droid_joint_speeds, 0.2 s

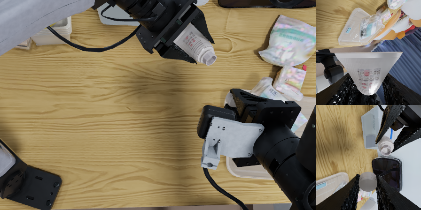R joints 19 39 48 -45 -14 -83, 213 -113 240, 67 49 -56, 61 7 79, 26. L joints -25 92 81 -50 47 -86, 288 -35 229, 0 -80 -60, 74 -40 54, 42. Camera -2 -1 707, 34 0 -94, 30 -95 11

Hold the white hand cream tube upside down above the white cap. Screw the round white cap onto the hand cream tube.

[-0.10, -0.14, -0.20, 0.30, -0.20, -0.05, 0.77, 0.00, 0.06, 0.11, -0.06, 0.09, 0.17, 1.00]
